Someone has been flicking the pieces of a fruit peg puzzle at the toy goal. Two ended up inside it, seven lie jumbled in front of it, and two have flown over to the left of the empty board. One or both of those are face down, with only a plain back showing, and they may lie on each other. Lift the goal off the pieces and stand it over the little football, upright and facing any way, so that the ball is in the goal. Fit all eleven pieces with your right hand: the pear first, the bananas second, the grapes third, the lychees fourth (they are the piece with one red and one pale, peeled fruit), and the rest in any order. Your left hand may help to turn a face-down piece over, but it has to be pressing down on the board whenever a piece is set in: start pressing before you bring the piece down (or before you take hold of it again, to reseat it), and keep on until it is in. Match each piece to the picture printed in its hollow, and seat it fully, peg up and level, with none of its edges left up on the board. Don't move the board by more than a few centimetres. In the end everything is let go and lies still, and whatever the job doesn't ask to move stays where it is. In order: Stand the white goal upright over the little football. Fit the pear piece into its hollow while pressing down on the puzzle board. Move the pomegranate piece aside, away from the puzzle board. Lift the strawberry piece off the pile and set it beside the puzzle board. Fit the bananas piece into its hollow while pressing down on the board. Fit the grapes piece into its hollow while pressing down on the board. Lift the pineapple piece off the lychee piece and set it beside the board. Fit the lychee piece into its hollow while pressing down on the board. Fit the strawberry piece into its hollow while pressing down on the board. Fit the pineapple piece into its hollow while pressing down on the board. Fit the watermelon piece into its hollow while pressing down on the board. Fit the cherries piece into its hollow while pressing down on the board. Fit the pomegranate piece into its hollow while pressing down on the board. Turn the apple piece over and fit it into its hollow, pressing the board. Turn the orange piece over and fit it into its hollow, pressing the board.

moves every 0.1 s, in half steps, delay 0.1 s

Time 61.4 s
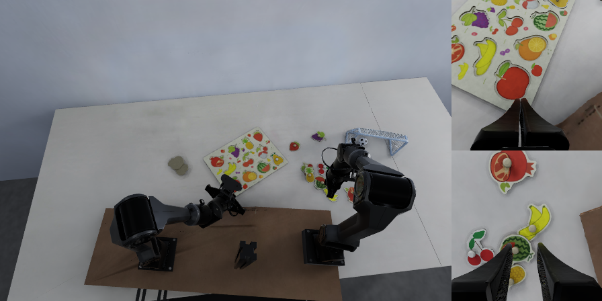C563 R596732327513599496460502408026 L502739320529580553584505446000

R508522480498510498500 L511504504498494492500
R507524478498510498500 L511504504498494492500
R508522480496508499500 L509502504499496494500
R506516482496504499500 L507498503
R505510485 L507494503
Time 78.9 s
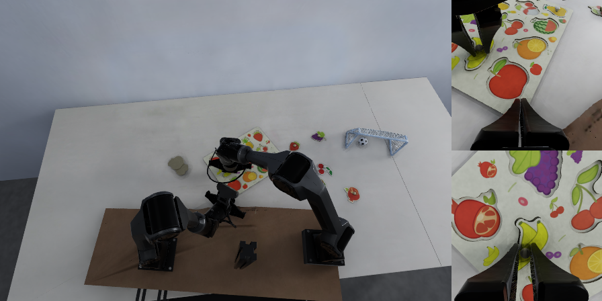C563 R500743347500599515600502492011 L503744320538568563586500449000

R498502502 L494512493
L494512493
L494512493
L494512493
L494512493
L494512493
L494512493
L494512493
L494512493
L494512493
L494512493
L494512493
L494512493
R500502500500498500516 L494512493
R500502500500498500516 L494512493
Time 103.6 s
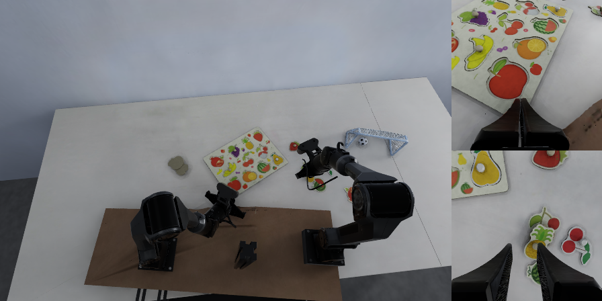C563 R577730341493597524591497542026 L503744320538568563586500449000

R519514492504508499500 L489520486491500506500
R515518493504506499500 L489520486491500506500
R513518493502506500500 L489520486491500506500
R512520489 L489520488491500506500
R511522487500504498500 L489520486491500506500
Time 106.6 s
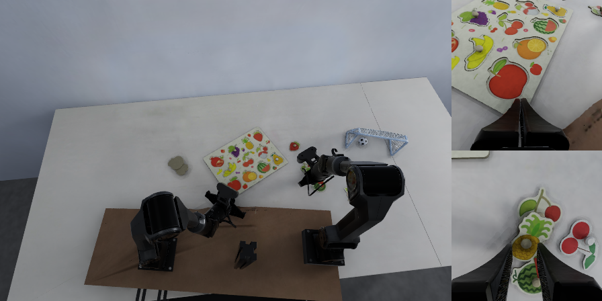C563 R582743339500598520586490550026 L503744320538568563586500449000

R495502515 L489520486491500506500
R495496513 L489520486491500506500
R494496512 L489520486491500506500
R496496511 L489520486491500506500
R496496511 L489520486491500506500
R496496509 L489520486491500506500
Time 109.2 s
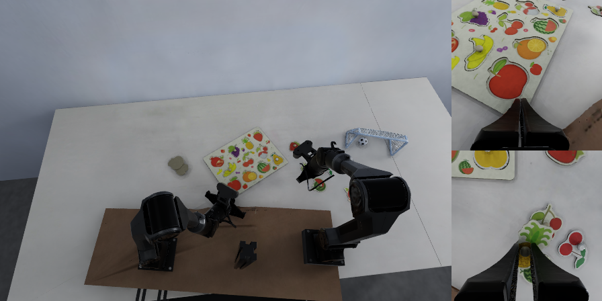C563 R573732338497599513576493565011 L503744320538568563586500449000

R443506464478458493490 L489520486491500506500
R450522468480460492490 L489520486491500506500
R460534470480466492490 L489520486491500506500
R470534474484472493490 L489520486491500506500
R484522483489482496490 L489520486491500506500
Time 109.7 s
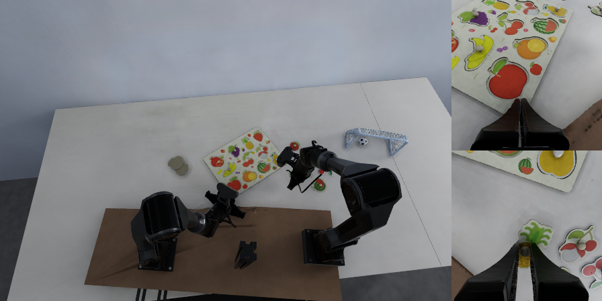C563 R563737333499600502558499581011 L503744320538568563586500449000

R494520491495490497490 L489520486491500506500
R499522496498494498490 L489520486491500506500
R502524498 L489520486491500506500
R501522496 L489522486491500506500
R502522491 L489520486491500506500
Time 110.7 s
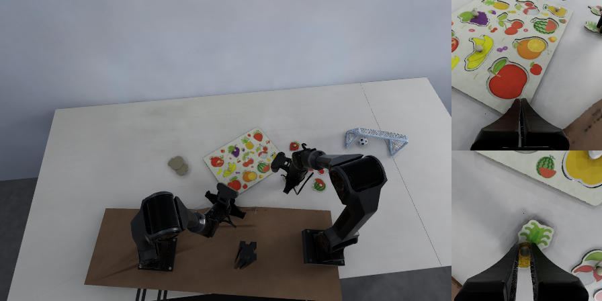C563 R561744334500600501555500583011 L503744320538568563586500449000

R505504487 L489520486491500506500
R505504487 L489520486491500506500
R505504487 L489520486491500506500
R506504488 L489520486491500506500
R506502490 L489520486491500506500
R503500493 L489520486491500506500
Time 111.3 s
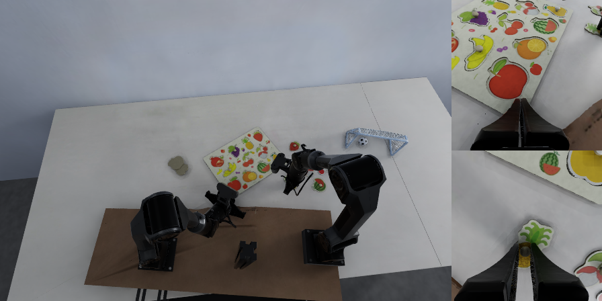C563 R562744333500600500555500584011 L503744320538568563586500449000

R501500496 L489520486491500506500
L489520486491500506500
L489520486491500506500
L489520486491500506500
L489520486491500506500
R502500500500500500516 L489520486491500506500
R502500500500500500516 L489520486491500506500
R500500500500500500512 L489520488491500506500
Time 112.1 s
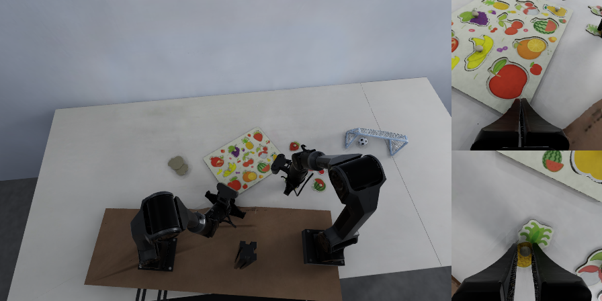C563 R562744332501600499555500584025 L503744320538568563586500449000

L489520486491500506500
L489520486491500506500
L489520486491500506500
L489520486491500506500
R505472505500502502500 L489520486491500506500
R510444508500504502500 L489520486491500506500
R528436524503514505500 L489520486491500506500
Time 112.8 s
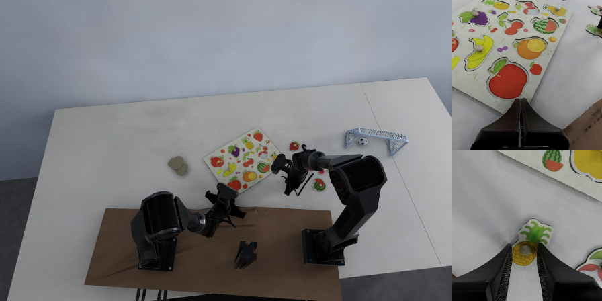C563 R563742332500600499555500584026 L503744320538568563586500449000

R542442540506522509500 L489520486491500506500
R555456551511526512500 L489520486491500506500
R557464555511528514500 L489520486491500506500
R538474541508520510500 L489520486491500506500
R534480540508516508500 L489520486491500506500
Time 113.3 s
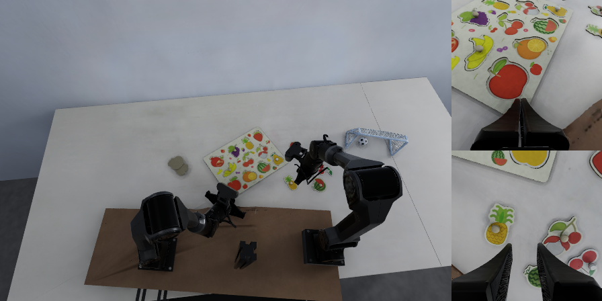C563 R573734340495600504568500574026 L503744320538568563586500449000

R533484536510514508500 L489520486491500506500
R535486537510514508500 L489520486491500506500
R527490531508510506500 L489520486491500506500
R518500527505508505500 L489520486491500506500
R513510522505506503500 L489520486491500506500
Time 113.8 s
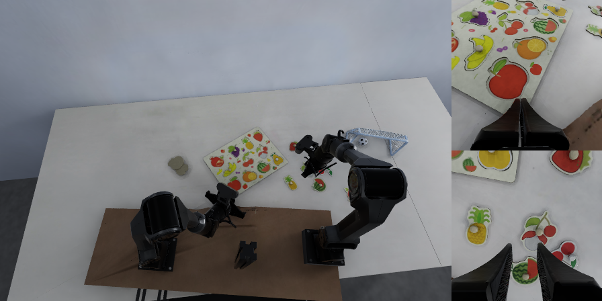C563 R579732345492599509573500569026 L503744320538568563586500449000

R510514518505504503500 L489520486491500506500
R511514520505504503500 L489522486491500506500
R510514518505504503500 L489520486491500506500
R510514516504506501500 L489520488491500506500
R510514518504506501500 L489520486491500506500
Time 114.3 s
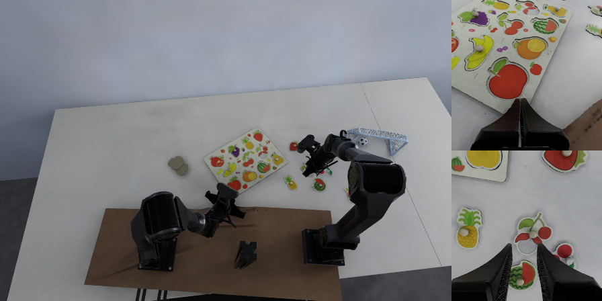C563 R581735346491599510574500567026 L503744320538568563586500449000

R507510515504504501500 L489520486491500506500
R507506511 L489520486491500506500
R504502509 L489520486491500506500
R504502507 L489520486491500506500
R502502508 L489520486491500506500
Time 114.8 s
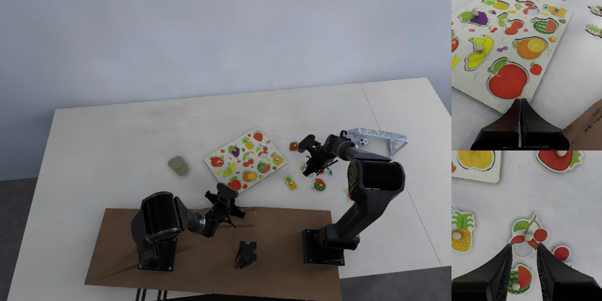C563 R581736347491599511574500567026 L503744320538568563586500449000

R502502508 L489520486491500506500
R501502506 L489520486491500506500
R501500506 L489520486491500506500
R501498504 L489522486491500506500
L489520486491500506500
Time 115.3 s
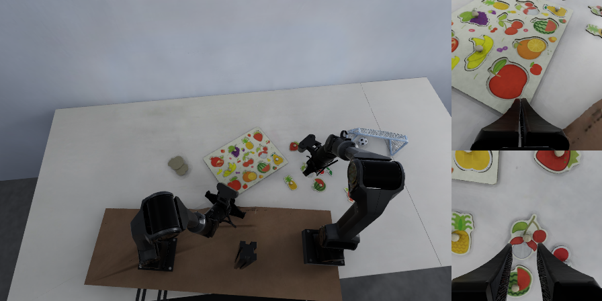C563 R582736348490599512575500566026 L503744320538568563586500449000

L489520486491500506500
L489520486491500506500
L489520486491500506500
L489520486491500506500
R499512504 L489520486491500506500
R495522507 L489520486491500506500
R494526510 L489520486491500506500
R494524510 L489520486491500506500
R493516506 L489520486491500506500
R495514503 L489520486491500506500
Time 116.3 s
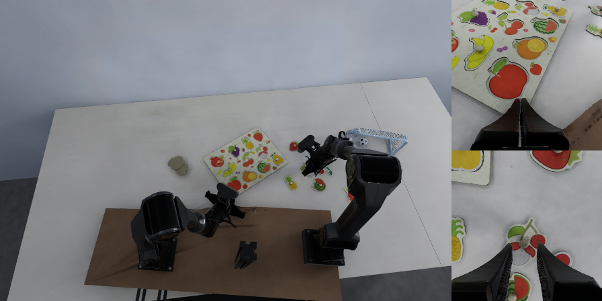C563 R582741349491599512576500565026 L503744320538568563586500449000

R494514501 L489520486491500506500
R496518501 L489520486491500506500
R496520499 L489520486491500506500
R495516497 L489520486491500506500
R495510495 L489520486491500506500
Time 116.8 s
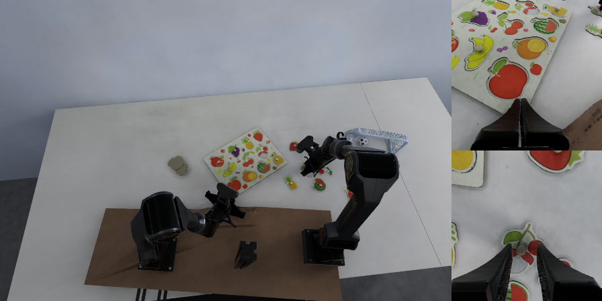C563 R582743350491599513576499565026 L503744320538568563586500449000

R494506493 L489520486491500506500
R494506491 L489520486491500506500
R494506491 L489520486491500506500
R496506491 L489520486491500506500
R496504493 L489520486491500506500
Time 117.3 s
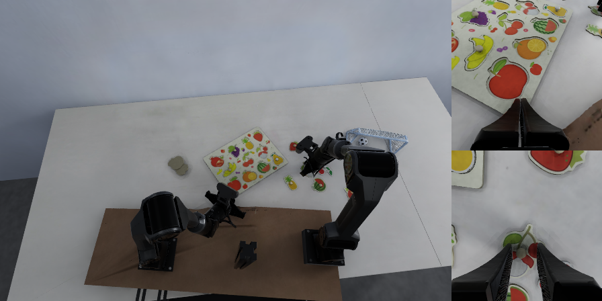C563 R581744350490599512575499566026 L503744320538568563586500449000

R499502496 L489520486491500506500
L489520486491500506500
L489520486491500506500
L489520486491500506500
L489520486491500506500
L489520486491500506500
L489520486491500506500
R500500500498500500474 L489520486491500506500
R500500500498500500474 L489520486491500506500
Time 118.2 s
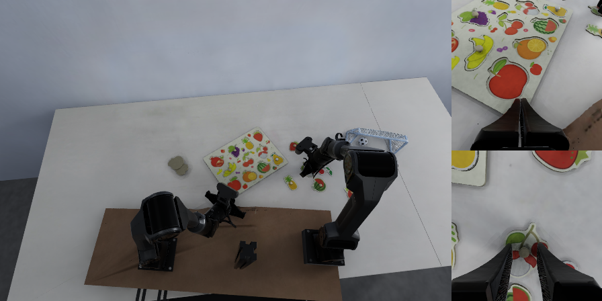C563 R581744350490599512575499566012 L503744320538568563586500449000

R500500500498500500489 L489520486491500506500
R498500500498500500490 L489520486491500506500
R498500500500500500490 L489520486491500506500
R498498502500500500490 L489520486491500506500
R498472502 L489520486491500506500
R497444503 L489520486491500506500
R479430509 L489520486491500506500
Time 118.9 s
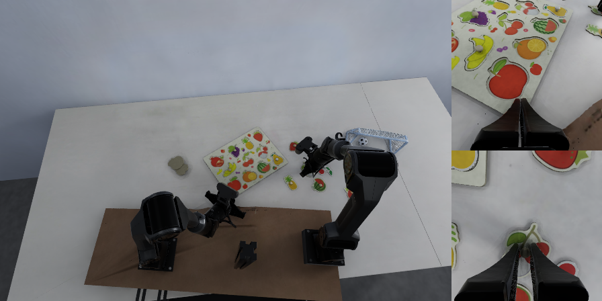C563 R581742349490599511576501565011 L503744320538568563586500449000

R463426519500498500490 L489520486491500506500
R444442525 L489520486491500506500
R436454525500498498490 L489520486491500506500
R430466526499500496490 L489520486491500506500
R429474528 L489520486491500506500
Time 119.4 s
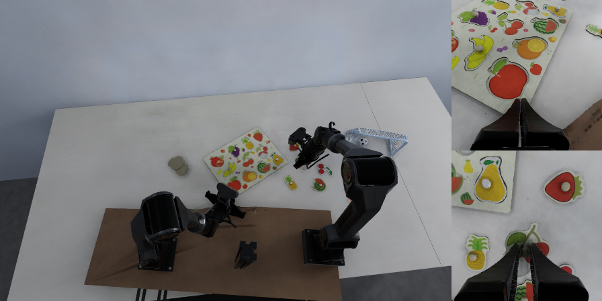C563 R568731355491599509575501567011 L503744320538568563586500449000

R429482528499502496490 L489520486491500506500
R429490528499504496490 L489520486491500506500
R427492529501506496490 L489520486491500506500
R427494529503506495491 L489520486491500506500
R427494529503508495491 L489520486491500506500
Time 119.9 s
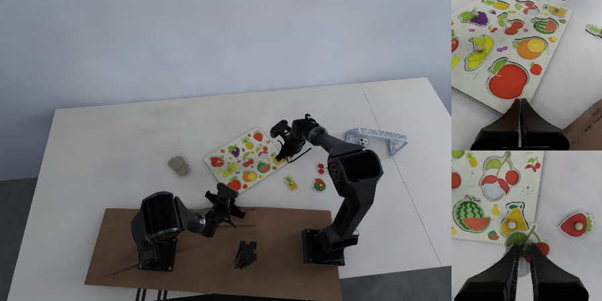C563 R553730360493599509576499565011 L503744320538568563586500449000

R429494528503510495490 L489520486491500506500
R429496530505512497490 L489520486491500506500
R429498532506512499490 L489520488491500506500
R454498523504508499490 L489520486491500506500
R462504521504508501490 L489520486491500506500
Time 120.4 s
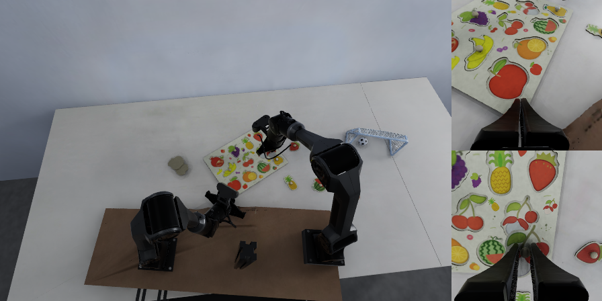C563 R538731366495599512580496560011 L503744320538568563586500449000

R466510520504508501490 L489520486491500506500
R464512522506508501490 L489520486491500506500
R475506518504506501490 L489520486491500506500
R487508515 L489520486491500506500
R497512515 L489520486491500506500
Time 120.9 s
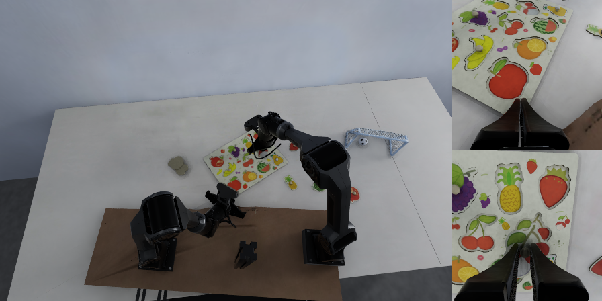C563 R533734368496599512583496556011 L503744320538568563586500449000

R501514514 L489520486491500506500
R502512516505500503490 L489520486491500506500
R504512516505502505490 L489520486491500506500
R505512513505502505490 L489520486491500506500
R505514511 L489520486491500506500
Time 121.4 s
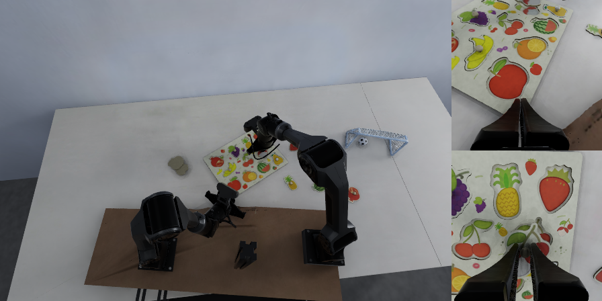C563 R533738369496599513583496556011 L503744320538568563586500449000

R504512507 L489520486491500506500
R503508505 L489520486491500506500
R503502505 L489520486491500506500
R505500505 L489520486491500506500
R505498505 L489520486491500506500
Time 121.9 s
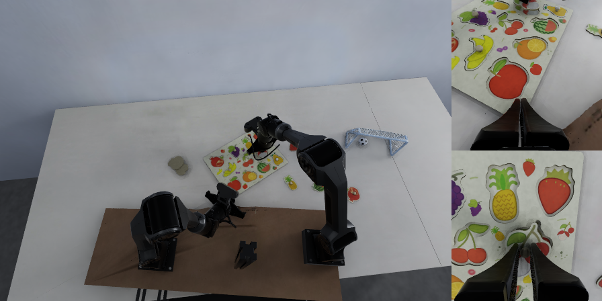C563 R533740369495599513583497556011 L503744320538568563586500449000

R503498505 L489520486491500506500
R503498503 L489520486491500506500
R500498502 L489520486491500506500
L489520486491500506500
R500496502 L489520486491500506500
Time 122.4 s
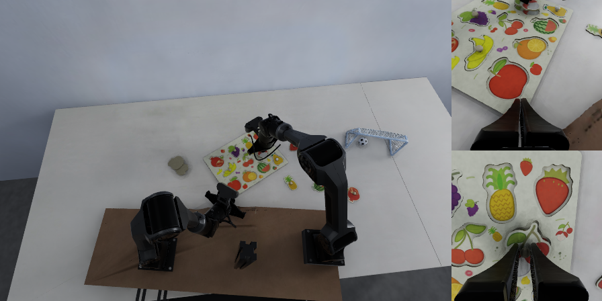C563 R534740370495599514583497555011 L503744320538568563586500449000

R500496502 L489520486491500506500
R500496502 L489520486491500506500
R498496500 L489520486491500506500
R498496500 L489520486491500506500
R498496500 L489520486491500506500
L489520486491500506500
L489520486491500506500
L489520486491500506500
L489520486491500506500
R500502500498500502491 L489520486491500506500
R500506498499500504490 L489520486491500506500
R502510502 L489520486491500506500
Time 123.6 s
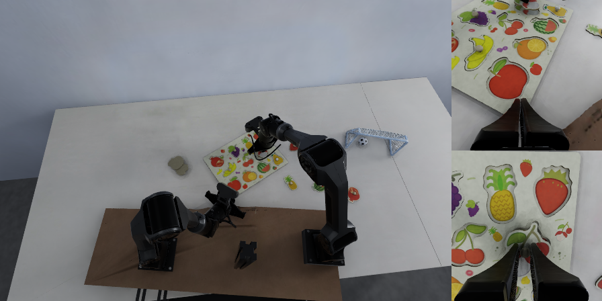C563 R533740370493599513583498555011 L503744320538568563586500449000

R507514503499498504490 L489520486491500506500
R507512505 L489520486491500506500
R506514501 L489520486491500506500
R504512499 L489520486491500506500
R504512499 L489520486491500506500
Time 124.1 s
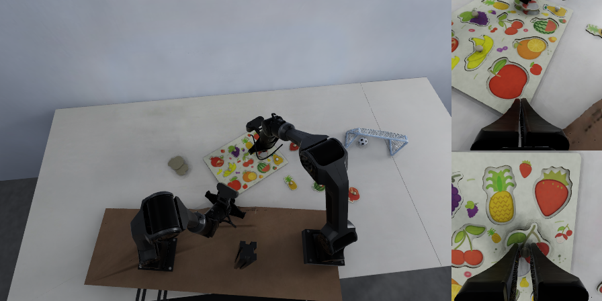C563 R534741370491599514583500556011 L503744320538568563586500449000

R504510499 L489520486491500506500
R504510499 L489520486491500506500
R504510499 L489520486491500506500
R504510499 L489520486491500506500
R502508500 L489520486491500506500
R500504500 L489520486491500506500
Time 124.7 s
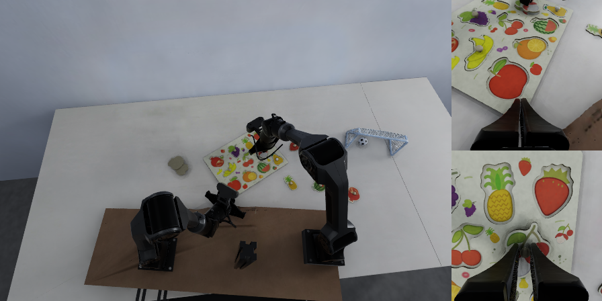C563 R534742370492599513583500556011 L503744320538568563586500449000

L489520486491500506500
L489520486491500506500
L489520486491500506500
L489520486491500506500
L489520486491500506500
R500500500 L489520486491500506500
R500502500 L489520486491500506500
R500504500 L489520486491500506500
R500506500 L489520486491500506500
R500508500 L489520486491500506500
R500508498 L489520486491500506500
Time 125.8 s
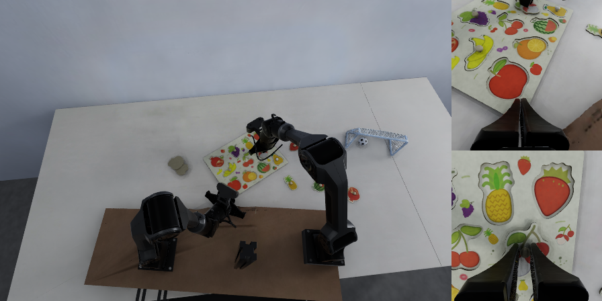C563 R534743370491599513583500556011 L503744320538568563586500449000

R500506498 L489520486491500506500
L489520486491500506500
L489520486491500506500
L489520486491500506500
L489520486491500506500
L489520486491500506500
L489520486491500506500
L489520486491500506500
L489520486491500506500
L489520486491500506500
L489520486491500506500
L489520486491500506500
L489520486491500506500
R502500500498500500516 L489520486491500506500
R502500500500500500516 L489520486491500506500
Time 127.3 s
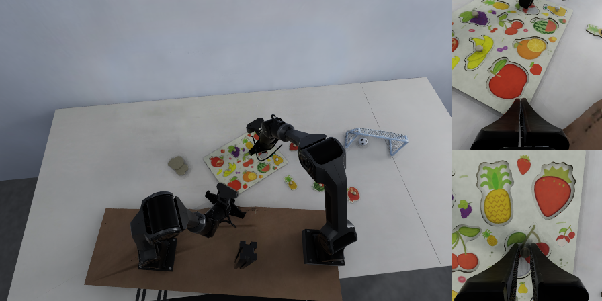C563 R534743370491599513583500556019 L503744320538568563586500449000

R502500500500500500512 L489520486491500506500
L489520486491500506500
R501498504 L489520486491500506500
R501498504 L489520486491500506500
R503470503 L489520486491500506500
R505442503500502500500 L489520486491500506500
R524430507500510500500 L489520486491500506500
R543424511500518500500 L489520486491500506500
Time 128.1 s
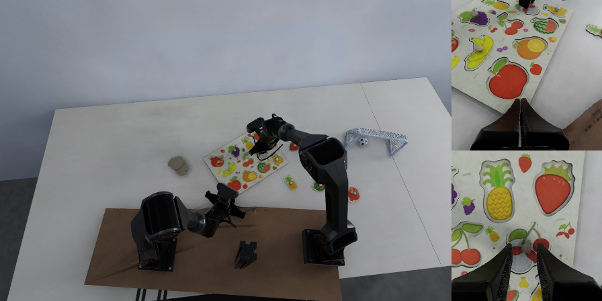C563 R535739370492599512583500556025 L503744320538568563586500449000

R563440516500528500500 L489520486491500506500
R575454516500532498500 L489520486491500506500
R582466516500534498500 L489520486491500506500
R586474516500534498500 L489520486491500506500
R587480515500534498500 L489520486491500506500
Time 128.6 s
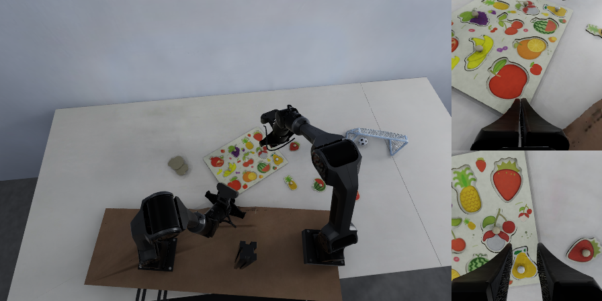C563 R549732373494599513593501537025 L503744320538568563586500449000

R587486511500534498500 L489520486491500506500
R561488505500524498500 L489520486491500506500
R554492502500522498500 L489520486491500506500
R549494501500520498500 L489520486491500506500
R550494503502520498500 L489520486491500506500
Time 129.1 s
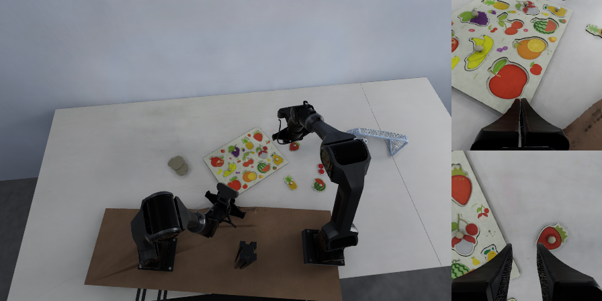C563 R562732375497599513598501519025 L503744320538568563586500449000

R541494501502516498500 L489520486491500506500
R529500502502510498500 L489520486491500506500
R521506503502508500500 L489520486491500506500
R516508507502506500500 L489520486491500506500
R516510507502506500500 L489520486491500506500
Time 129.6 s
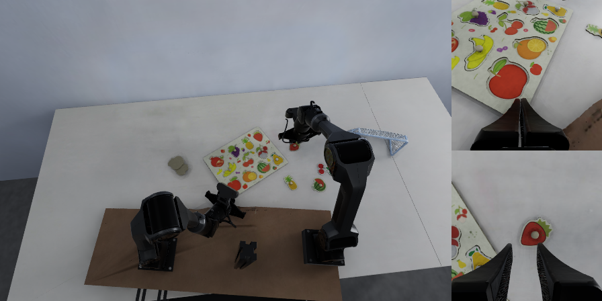C563 R568733375498599513599500512025 L503744320538568563586500449000

R513514505 L489520486491500506500
R513516503502506500500 L489520486491500506500
R513518503502506500500 L489520486491500506500
R511512502 L489520486491500506500
R509506502 L489520486491500506500
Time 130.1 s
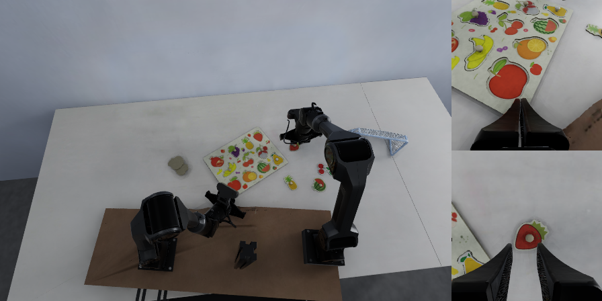C563 R569736375499599514600500509025 L503744320538568563586500449000

R505502503 L489520486491500506500
R505502503 L489520486491500506500
R505500503 L489520486491500506500
R504500501 L489520486491500506500
L489520486491500506500
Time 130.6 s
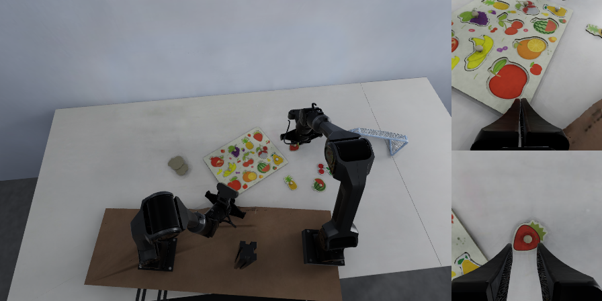C563 R570736375499599514600500508025 L503744320538568563586500449000

L489520486491500506500
L489520486491500506500
L489520486491500506500
L489520486491500506500
L489520486491500506500
L489520486491500506500
L489520486491500506500
R501512504 L489520486491500506500
R501522506 L489520486491500506500
R501528506 L489520486491500506500
R501526506 L489520486491500506500
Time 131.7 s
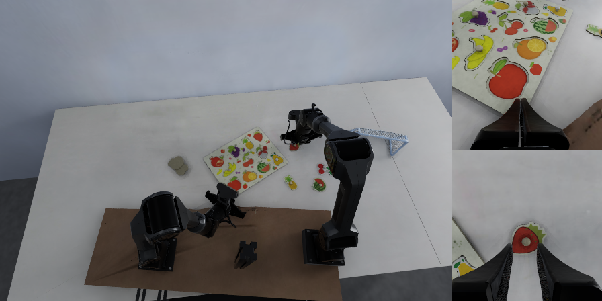C563 R570739376499599514600500508025 L503744320538568563586500449000

R501518504 L489520486491500506500
R500516502 L489520486491500506500
R500516502 L489520486491500506500
R498518500 L489520486491500506500
R498520500 L489520486491500506500
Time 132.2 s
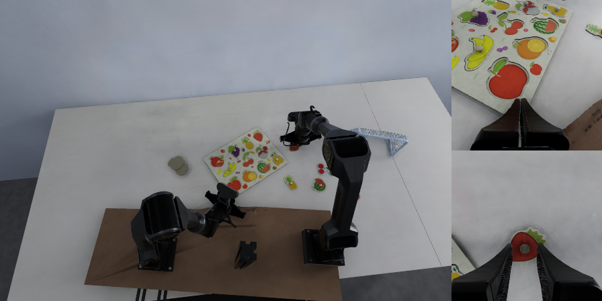C563 R571742376499599514600500508026 L503744320538568563586500449000

R498516500 L489520486491500506500
R498510500 L489520486491500506500
R498504500 L489520486491500506500
L489520486491500506500
L489520486491500506500
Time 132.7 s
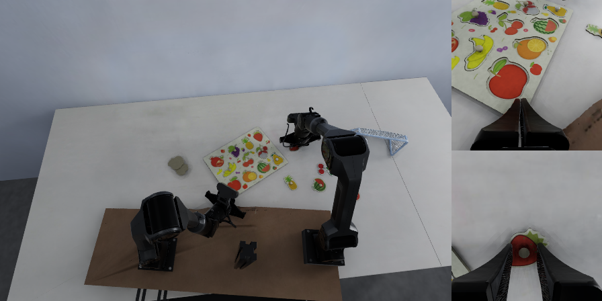C563 R571744376499599514600500508026 L503744320538568563586500449000

L489520486491500506500
L489520486491500506500
L489520486491500506500
L491520486491500506500
L489520486491500506500
L489520486491500506500
L489520486491500506500
L489520486491500506500
L489520486491500506500
R500500500502502502475 L489520486491500506500
R500500500502502500475 L489520486491500506500
R500500500500500500489 L489520486491500506500
R500500498500500500490 L489520486491500506500
R500500498500500500490 L489520486491500506500
R500500498500502500490 L489520486491500506500
R498472498500498500490 L489520486491500506500
R494442499498496500490 L489520486491500506500
R476430503498480498490 L489520486491500506500
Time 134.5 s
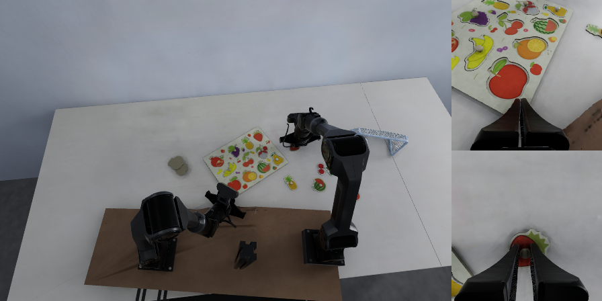C563 R571742376499599515600500508011 L503744320538568563586500449000

R459426507495466497490 L489520486491500506500
R444440515497456497490 L489520486491500506500
R438454514495450497490 L489520486491500506500
R436464515497450497490 L489520486491500506500
R435474513495450497490 L489520486491500506500
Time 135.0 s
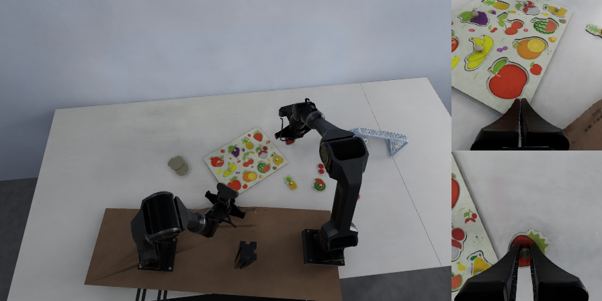C563 R561732380497599513594498535011 L503744320538568563586500449000

R437486510495450495490 L489520486491500506500
R437492510495448495490 L489520486491500506500
R435494511495448497490 L489520486491500506500
R435492513497448497490 L489520486491500506500
R435494513497450497491 L489520486491500506500
